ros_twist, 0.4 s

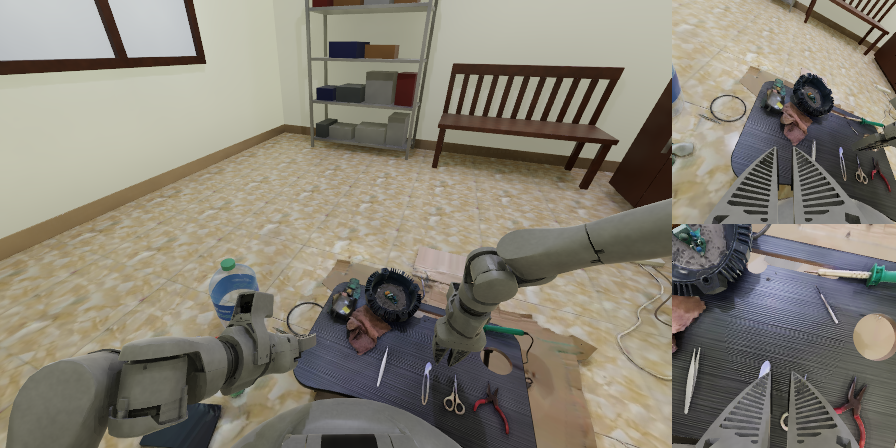R 432 -261 54, 10 -1 -100, -18 -98 -1, 22. L 394 82 198, 60 -41 -69, -21 -91 36, 18. Base. Camera 37 26 727, 84 -1 -54, -1 -100 1

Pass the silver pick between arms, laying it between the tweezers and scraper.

right_twist: {linear: {x: 0.054, y: -0.082, z: 0.002}, angular: {x: 0.00, y: -0.01, z: 0.43}}
right_gripper: {position: 0.024}
left_twist: {linear: {x: 0.049, y: -0.110, z: -0.084}, angular: {x: -0.10, y: 0.44, z: -0.32}}
left_gripper: {position: 0.018}
cmd_vel: {linear: {x: 0.000, y: 0.000}, angular: {z: 0.002}}
